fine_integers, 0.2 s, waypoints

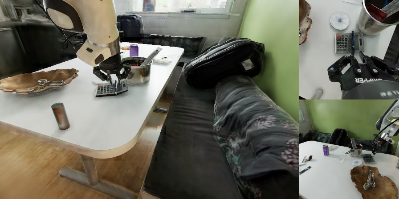R 590 -43 70, 34 31 -89, 77 -64 7, 29. Camera 262 -500 319, 66 55 -51, 65 -76 4
58979,-4290,7013,-26415,-12616,-6782,2853

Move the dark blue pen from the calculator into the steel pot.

59247,-3114,3284,-26263,-12852,-6743,2897
